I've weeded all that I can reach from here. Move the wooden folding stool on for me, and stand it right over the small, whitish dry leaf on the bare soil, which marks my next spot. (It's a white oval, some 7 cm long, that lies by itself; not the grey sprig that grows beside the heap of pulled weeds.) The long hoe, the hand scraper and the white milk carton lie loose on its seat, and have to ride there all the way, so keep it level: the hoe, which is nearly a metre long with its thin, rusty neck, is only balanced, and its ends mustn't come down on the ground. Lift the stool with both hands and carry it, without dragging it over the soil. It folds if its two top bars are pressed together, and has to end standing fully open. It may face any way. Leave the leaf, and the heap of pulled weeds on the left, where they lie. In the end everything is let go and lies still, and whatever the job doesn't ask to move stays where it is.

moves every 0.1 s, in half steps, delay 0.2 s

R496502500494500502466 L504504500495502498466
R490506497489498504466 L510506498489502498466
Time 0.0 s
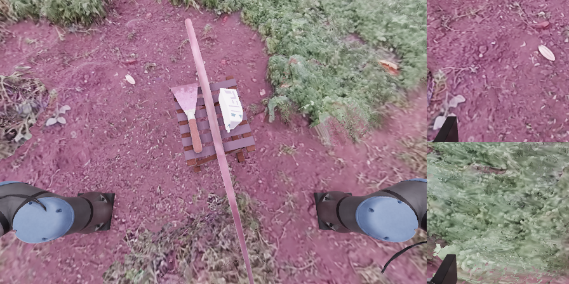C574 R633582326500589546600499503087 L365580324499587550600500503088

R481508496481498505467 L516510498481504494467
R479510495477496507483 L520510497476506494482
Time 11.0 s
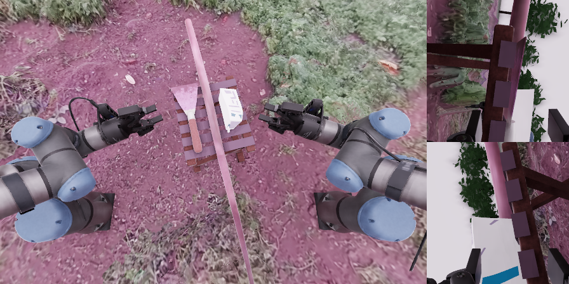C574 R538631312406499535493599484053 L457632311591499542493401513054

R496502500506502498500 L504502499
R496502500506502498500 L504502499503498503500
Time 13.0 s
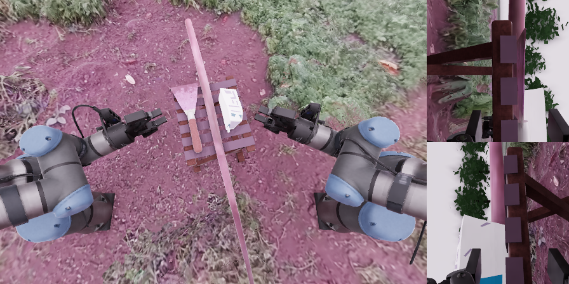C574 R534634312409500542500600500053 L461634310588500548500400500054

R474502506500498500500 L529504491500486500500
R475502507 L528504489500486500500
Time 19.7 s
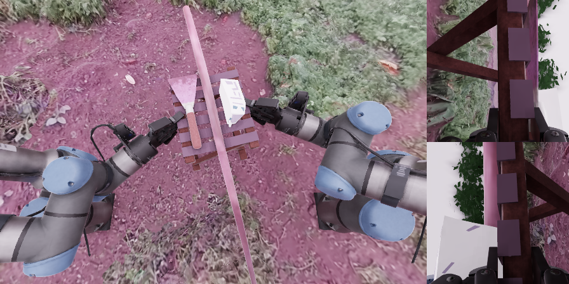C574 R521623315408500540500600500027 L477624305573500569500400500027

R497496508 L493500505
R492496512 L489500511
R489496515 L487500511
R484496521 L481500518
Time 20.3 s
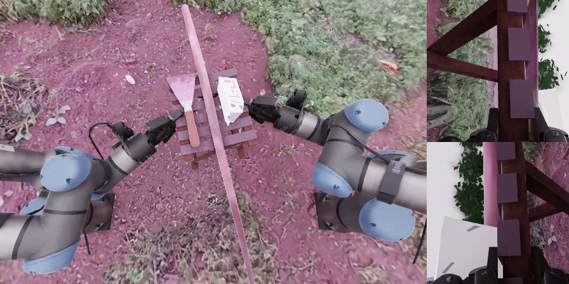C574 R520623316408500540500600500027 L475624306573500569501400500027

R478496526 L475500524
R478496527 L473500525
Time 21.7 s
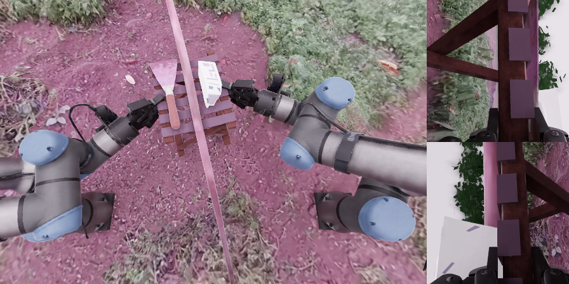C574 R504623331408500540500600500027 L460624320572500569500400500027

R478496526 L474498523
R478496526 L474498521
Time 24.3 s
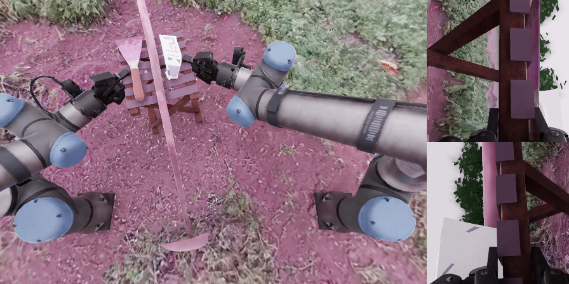C574 R474623355407500538500600500027 L430624343570500571500400500027

R477498524 L471498520
R476498526 L471498520
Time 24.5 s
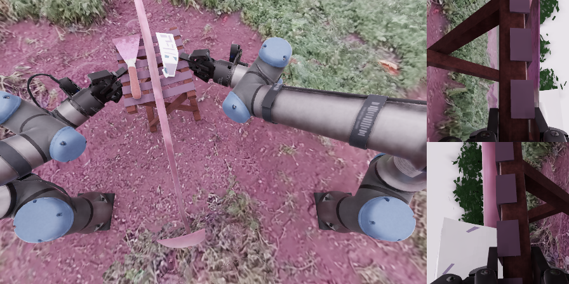C574 R472623356407500537500600500027 L428624344570500571500400500027

R478498526501500502490 L471498520
R478498526 L472498521
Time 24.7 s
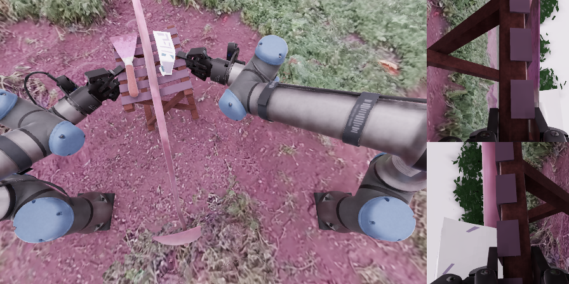C574 R470623358407500537500600500027 L426624346570500571500400500027

R478496526 L472498521502498499490
R476496526 L472498521
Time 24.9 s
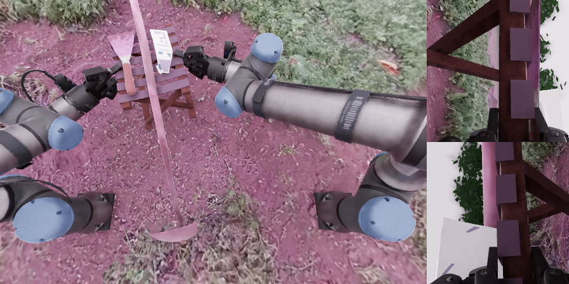C574 R467623360407500537500600500027 L423624348570500571500400500027

R477496524 L471498520
R477496524 L471498520
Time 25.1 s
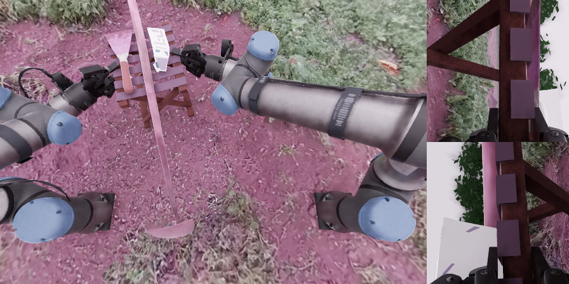C574 R466623361407500537500600500027 L421624349570500572500400500027

R477498524 L471498520
R475498524500500500490 L469498520
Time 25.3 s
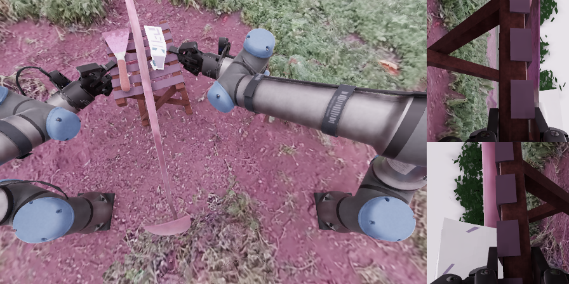C574 R463623363407500537500600500027 L419624351570500572500400499027

R475498524 L471498520500496500490
R477498524 L471498520
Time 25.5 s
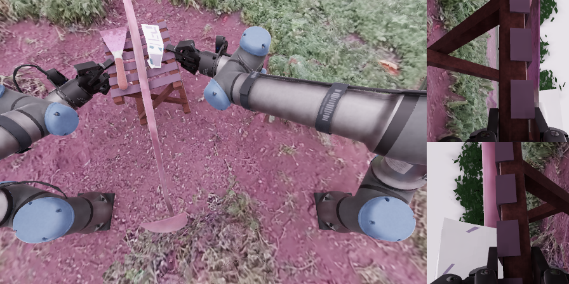C574 R460623365407500537500600500027 L416624353570500572500400500027

R477498524 L471498520
R475496524 L469498520
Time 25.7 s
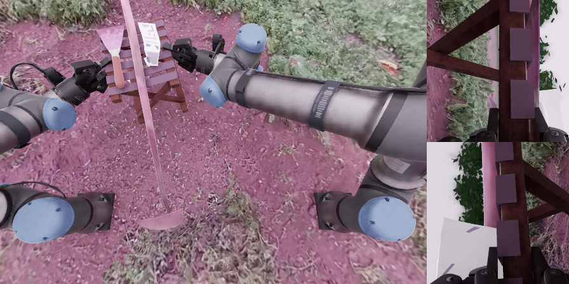C574 R458623366407500536500600500027 L414624354569500572500400500027

R475496524 L469498520
R477496524501500502490 L471498520
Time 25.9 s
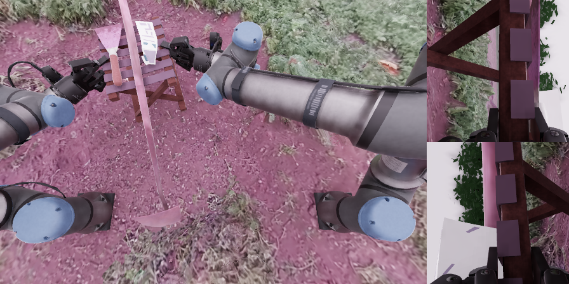C574 R455623368407500536500600500027 L411624356569500573500400500027

R477498524 L471498520
R475498524 L468498518
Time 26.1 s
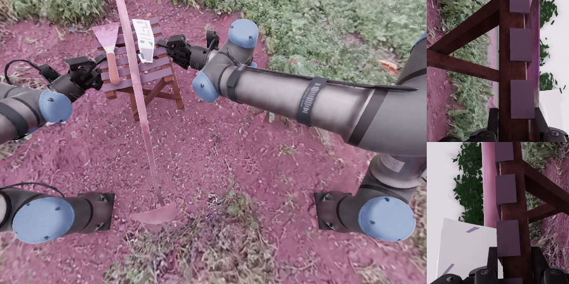C574 R453623370407500536500600500027 L409624357569500573500400500027

R477496524 L470498518
R477496524 L470498518
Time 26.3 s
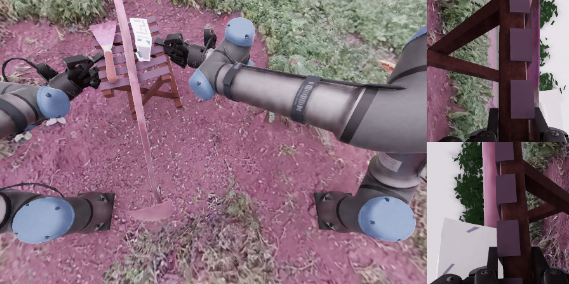C574 R451623371407500536500600500027 L406624359569500573500400500027

R478498526 L471498520
R476496526 L469498520
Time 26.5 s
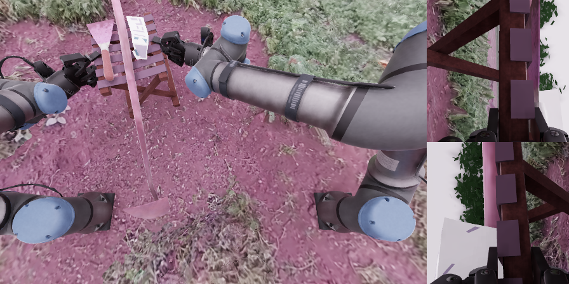C574 R449623373407500536500600500027 L405624360569500573500400500027

R478498526500500500490 L470498518
R477498524 L470498518
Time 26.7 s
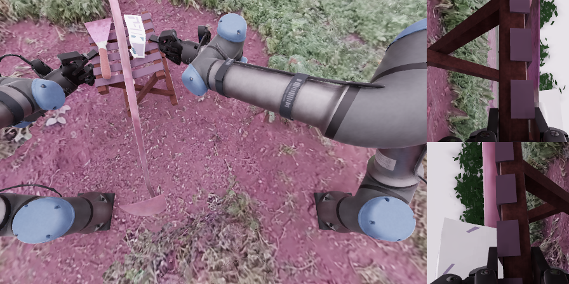C574 R446623375407500536500600500027 L402623362569500573500400500027

R475498524 L468498518500498500490
R476498526 L469498520
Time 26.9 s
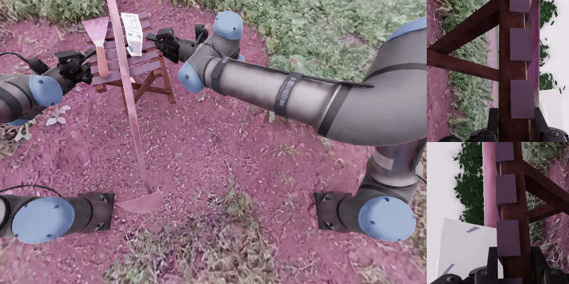C574 R443623376406500535500600500027 L399624363569500573500400500027

R477498524 L468498518
R477498524 L470500518
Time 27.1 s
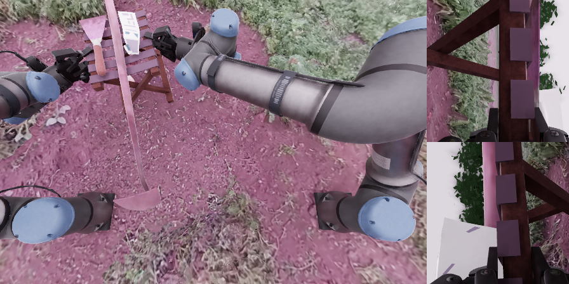C574 R441623378406500535500600500027 L397623365569500573500400500027

R477498524 L468498518
R476498526 L467498521
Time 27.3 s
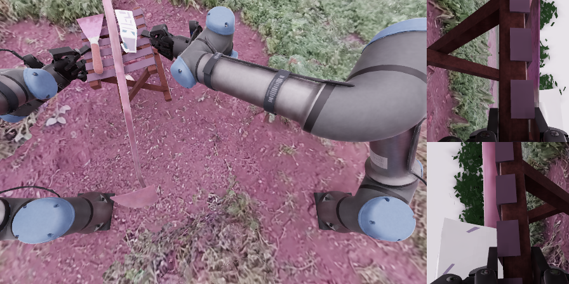C574 R438623379406500535500600500027 L394623366569500573500400500027

R477496524 L468498518500498500490
R477498524 L468500518
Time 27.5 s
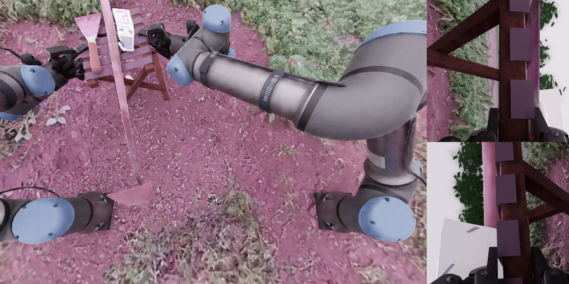C574 R436623381406500535500600500027 L393623367569500573500400500027

R477498524500500500490 L468500518
R476496526 L467498521
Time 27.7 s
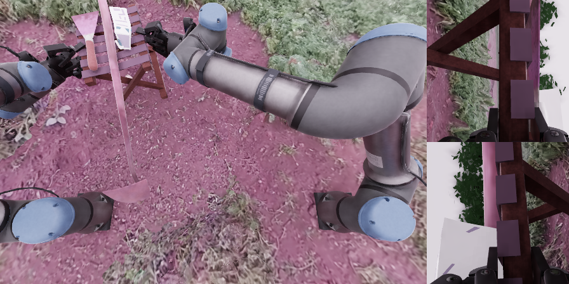C574 R434623382406500535500600500027 L390623369568500573500400500027

R477496524 L468498518
R478496526 L470498518
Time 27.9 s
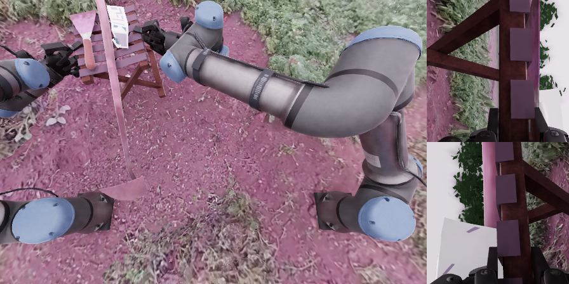C574 R431623384406500534500600500027 L387624371568500573500400500027

R477498524 L468500518501496502490
R483498522 L473500514
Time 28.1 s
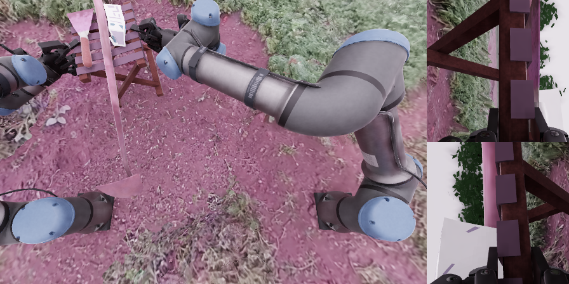C574 R429623386406500534500600500027 L385623372568500573500400500027

R484502519 L475504514
R482506520 L473508514
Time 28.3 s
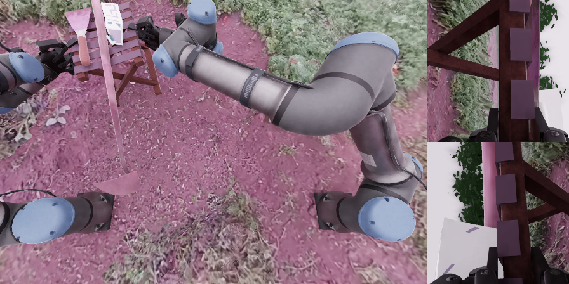C574 R426623387406500534500600500027 L382624374568500574500400500027

R481512522 L472512515
R483514522 L475514514
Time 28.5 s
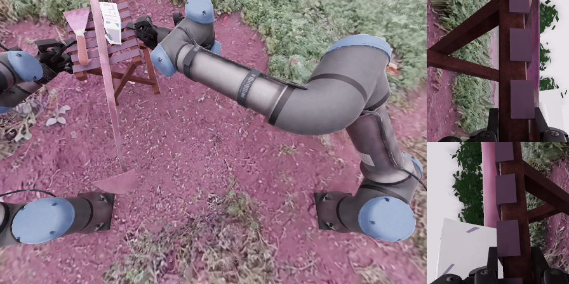C574 R424624388406500534500600500027 L381624375567500574500400500027

R493510515 L484510508
R497512514 L488510507
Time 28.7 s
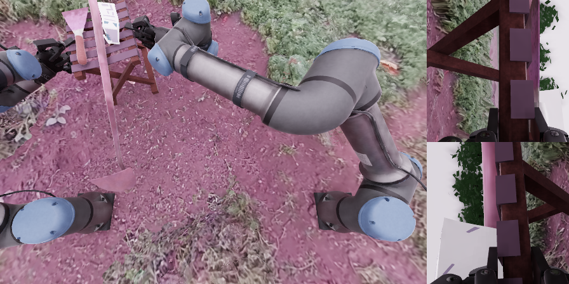C574 R422625390406500534500600500027 L379626376567500574501400500027

R498512511 L489512506
R496516512 L488514507
